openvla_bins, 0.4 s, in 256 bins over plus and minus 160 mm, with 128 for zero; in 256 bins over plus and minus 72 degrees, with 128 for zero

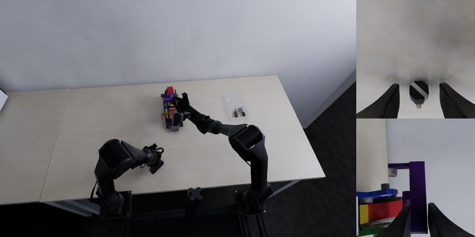R -18 -91 1023, -62 -55 56, 5 -74 -67, 16. L -199 192 1051, -44 10 89, -68 61 -41, 43. Camera 1005, -1 -54 -84

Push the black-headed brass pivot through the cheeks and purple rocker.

128 128 128 128 128 128 0 128 128 128 128 128 128 0
